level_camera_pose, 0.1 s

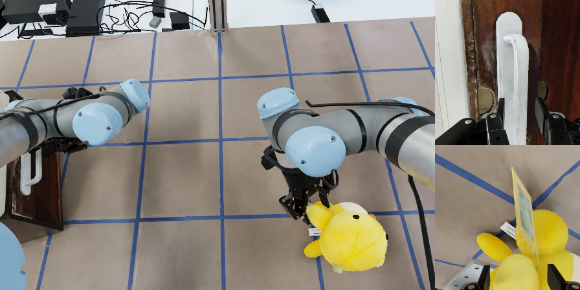R 203 685 133, 38 77 -52, 81 0 59, 63. L -481 623 284, -89 37 -25, 36 93 10, 37. Camera 784, -4 91 42, 100 5 0
R551671283538577448581500559063 L380656321411537475536593510037

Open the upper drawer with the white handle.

R551672283538577448580500559021 L379656321411537475536593511000
